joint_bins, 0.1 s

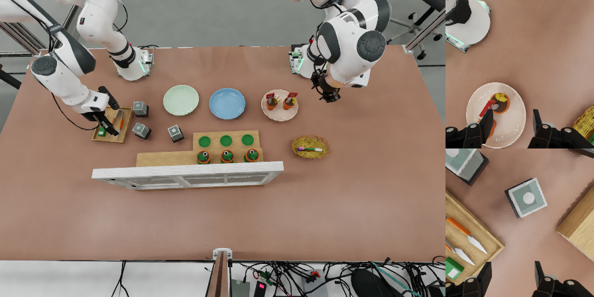R joints 81 -38 -80 -146 -53 133 -90, 456 -485 161, 12 4 -99, 73 67 12, 57. L joints 64 -64 -69 -137 -44 83 -96, 328 420 242, -29 11 -95, 83 53 -19, 54. Camera 823 26 935, -33 -2 -94, 0 100 -2

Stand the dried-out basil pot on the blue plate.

129 133 132 126 126 137 145 163 128 128 128 128 128 128 128 156
